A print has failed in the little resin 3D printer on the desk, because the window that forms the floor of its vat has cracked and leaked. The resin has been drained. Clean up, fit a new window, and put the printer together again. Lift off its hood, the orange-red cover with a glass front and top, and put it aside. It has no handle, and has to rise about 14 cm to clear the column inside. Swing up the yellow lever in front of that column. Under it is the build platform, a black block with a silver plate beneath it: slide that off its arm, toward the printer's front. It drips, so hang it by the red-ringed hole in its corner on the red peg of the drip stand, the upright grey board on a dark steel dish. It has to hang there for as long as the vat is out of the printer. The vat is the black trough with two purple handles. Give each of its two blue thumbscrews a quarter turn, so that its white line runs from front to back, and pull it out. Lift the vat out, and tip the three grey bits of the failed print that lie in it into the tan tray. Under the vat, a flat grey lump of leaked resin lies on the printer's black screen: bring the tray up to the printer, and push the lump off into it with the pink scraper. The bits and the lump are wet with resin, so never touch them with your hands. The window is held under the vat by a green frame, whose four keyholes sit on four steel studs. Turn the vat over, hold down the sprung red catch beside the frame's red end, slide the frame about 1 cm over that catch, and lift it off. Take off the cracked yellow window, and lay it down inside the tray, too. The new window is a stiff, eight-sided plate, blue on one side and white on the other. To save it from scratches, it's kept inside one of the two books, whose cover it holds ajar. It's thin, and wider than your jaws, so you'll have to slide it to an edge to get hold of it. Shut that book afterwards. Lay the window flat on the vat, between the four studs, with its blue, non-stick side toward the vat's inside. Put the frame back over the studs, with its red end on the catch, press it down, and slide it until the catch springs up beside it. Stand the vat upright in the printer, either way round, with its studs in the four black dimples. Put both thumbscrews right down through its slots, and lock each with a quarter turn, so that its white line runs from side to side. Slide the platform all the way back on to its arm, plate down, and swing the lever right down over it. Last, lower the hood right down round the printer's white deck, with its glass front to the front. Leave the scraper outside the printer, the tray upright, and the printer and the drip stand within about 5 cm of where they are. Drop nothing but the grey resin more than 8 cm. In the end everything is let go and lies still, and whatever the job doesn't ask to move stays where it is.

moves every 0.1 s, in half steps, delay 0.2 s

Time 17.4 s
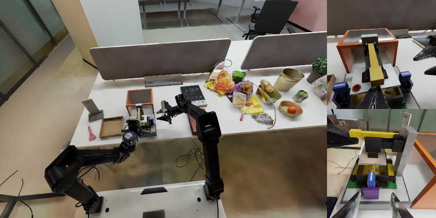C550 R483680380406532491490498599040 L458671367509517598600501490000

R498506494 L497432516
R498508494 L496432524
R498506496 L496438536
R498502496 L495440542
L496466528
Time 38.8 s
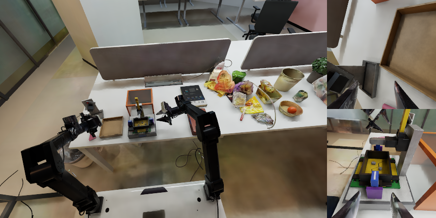C550 R483681380405531490489499599040 L381686379517560578544567440051

L496508494487462477500
L494508494487462479500
L495508492487462479500
L495508492487462477500
L494506494487462477500
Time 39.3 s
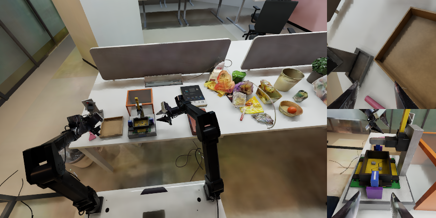C550 R483681380405531490489499599040 L381689377506566575570551449051

L496504496487464479500
L496504496487464479500
L494508494487462477500
L494510494487462477500
L496512494485462479500
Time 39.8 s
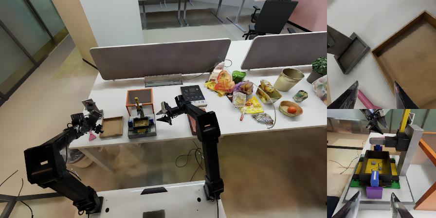C550 R483681380405531490489499599040 L381690376498573568589532467051

L496510494485462479500
L496510494487462479500
L495512492487462479500
L495512492485462479500
L497510492485464479500
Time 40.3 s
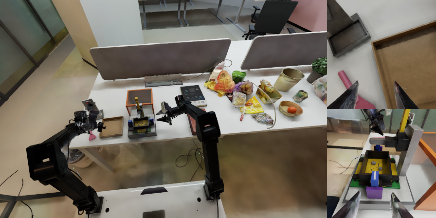C550 R483681380405531490489499599040 L382693375494581559599513492051

L499512492485464479500
L496508494491476487500
L496504496496488496500
L494500498
L494498500
